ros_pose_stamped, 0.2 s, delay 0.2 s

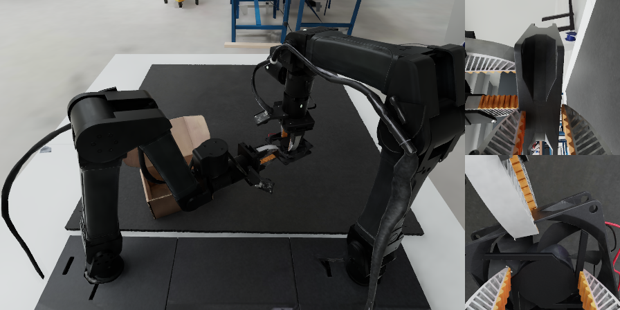R 278 -140 188, 0 -1 -100, 97 24 0, 48. L 252 -100 166, 54 -84 -2, -1 2 -100, 24. Camera -214 -10 626, 70 2 -71, 2 -100 -1
right_pose: {position: {x: 0.2777, y: -0.1400, z: 0.1882}, orientation: {x: 0.618, y: 0.786, z: -0.003, w: 0.001}}
right_gripper: {position: 0.0480}
left_pose: {position: {x: 0.2522, y: -0.0995, z: 0.1662}, orientation: {x: -0.202, y: 0.685, z: -0.671, w: 0.198}}
left_gripper: {position: 0.0236}

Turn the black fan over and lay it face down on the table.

right_pose: {position: {x: 0.2777, y: -0.1400, z: 0.1883}, orientation: {x: 0.622, y: 0.783, z: -0.003, w: 0.001}}
right_gripper: {position: 0.0037}
left_pose: {position: {x: 0.2522, y: -0.0995, z: 0.1674}, orientation: {x: -0.203, y: 0.684, z: -0.673, w: 0.198}}
left_gripper: {position: 0.0558}
